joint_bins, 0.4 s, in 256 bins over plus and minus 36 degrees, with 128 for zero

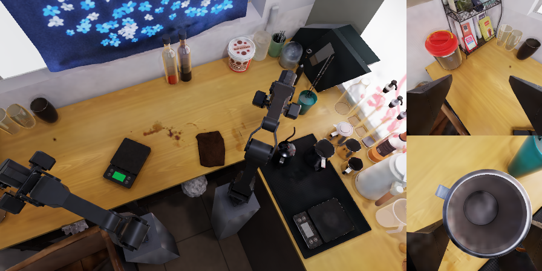R joints -46 98 77 -50 0 -1, 271 -487 116, 23 -24 -94, -71 -71 1, 75. L joints 45 69 74 -44 0 0, 248 461 291, 55 56 -62, 71 -70 -1, 86. Camera -195 17 1143, 40 -15 -90, -36 -93 0

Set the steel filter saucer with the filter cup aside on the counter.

154 120 91 158 129 130 191 128 128 128 128 128 128 255
